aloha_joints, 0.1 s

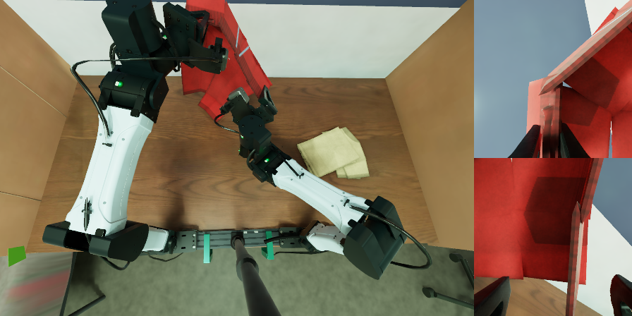R joints 43 90 59 24 49 -37, 416 -51 315, 98 -14 -12, -3 -74 67, 67. L joints -15 95 108 -19 17 100, 481 79 489, 86 -50 -12, -3 19 -98, 12. Camera 65 30 785, 32 -4 -95, -3 -100 4
[-0.266, 1.657, 1.877, -0.334, 0.298, 1.742, 0.12, 0.753, 1.573, 1.030, 0.426, 0.853, -0.654, 0.67]

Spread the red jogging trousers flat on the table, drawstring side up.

[-0.266, 1.657, 1.877, -0.334, 0.298, 1.742, 0.00, 0.733, 1.594, 1.091, 0.417, 0.825, -0.669, 0.69]
